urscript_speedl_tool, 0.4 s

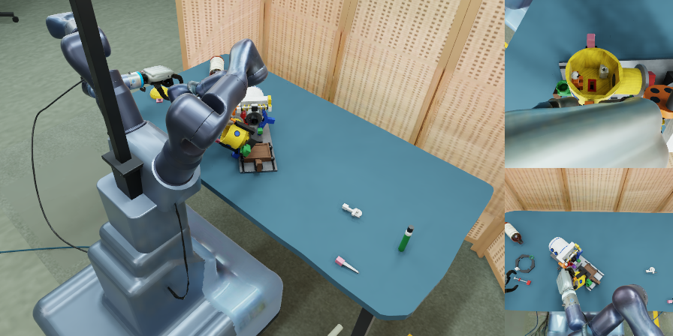R -59 826 1101, 33 94 -7, -1 8 100, 25, tips -10 92 118, -27 113 147, -30 77 98, -43 78 81, -58 81 72. L -282 866 1321, 57 82 -5, 56 -35 75, 56, tips -2 84 128, 14 128 150, 17 78 90, 32 83 76, 51 85 69. Camera 994, 1 69 72, 100 -1 0

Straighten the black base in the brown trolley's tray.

speedl(in_tool([0.001, 0.000, 0.004, 0.00, 0.00, 0.00]), a=5) # right
rq_move(186) # right
set_thumb([0.000, 0.000, 0.000]) # right
set_index([0.000, 0.000, 0.000]) # right
set_middle([0.000, 0.000, 0.000]) # right
set_ring([0.000, 0.000, 0.000]) # right
set_little([0.000, 0.000, 0.000]) # right
speedl(in_tool([0.000, 0.000, 0.000, 0.00, 0.00, 0.00]), a=5) # left
rq_move(93) # left
set_thumb([0.000, 0.000, 0.000]) # left
set_index([0.000, 0.000, 0.000]) # left
set_middle([0.000, 0.000, 0.000]) # left
set_ring([0.000, 0.000, 0.000]) # left
set_little([0.000, 0.000, 0.000]) # left
